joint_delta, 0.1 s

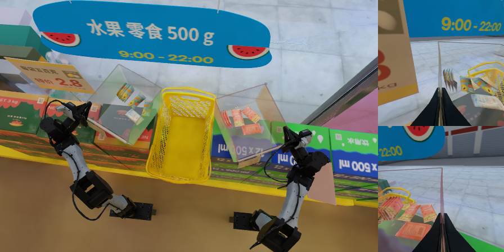R joints -28 73 50 17 -54 0, 383 -365 427, 90 43 -5, 43 -90 -7, 3. L joints 45 99 77 14 73 4, 420 501 437, 88 -47 -4, -47 -88 6, 3. Camera 0 4 1408, 35 4 -94, 9 -100 -1

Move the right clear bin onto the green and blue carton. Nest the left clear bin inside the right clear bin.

R510484505482516481497 L503490481514496491497
